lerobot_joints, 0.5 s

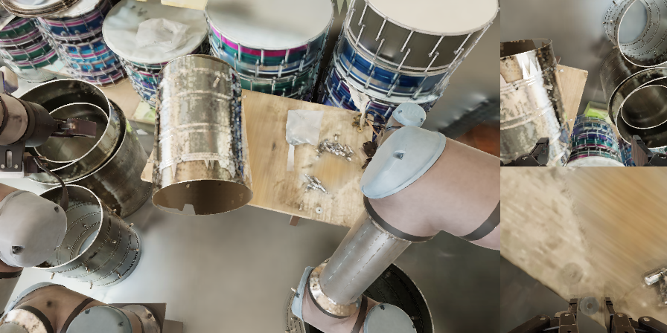R joints 61 -70 119 -139 -90 42, 503 -431 20, 0 0 -100, 94 34 0, 31. L joints 71 -127 113 -103 -81 -16, 373 360 433, 49 -1 -87, 1 100 -1, 87. Camera 4 -4 954, 48 -1 -88, -1 -100 1
{"right_j1.pos": 61.1, "right_j2.pos": -70.2, "right_j3.pos": 119.2, "right_j4.pos": -138.8, "right_j5.pos": -89.5, "right_j6.pos": 41.8, "right_grip.pos": 35, "left_j1.pos": 71.0, "left_j2.pos": -127.0, "left_j3.pos": 112.7, "left_j4.pos": -103.3, "left_j5.pos": -81.5, "left_j6.pos": -15.8, "left_grip.pos": 99}

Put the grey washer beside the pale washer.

{"right_j1.pos": 61.1, "right_j2.pos": -69.5, "right_j3.pos": 119.8, "right_j4.pos": -140.0, "right_j5.pos": -89.5, "right_j6.pos": 41.7, "right_grip.pos": 34, "left_j1.pos": 71.0, "left_j2.pos": -127.0, "left_j3.pos": 112.7, "left_j4.pos": -103.3, "left_j5.pos": -81.5, "left_j6.pos": -15.8, "left_grip.pos": 100}
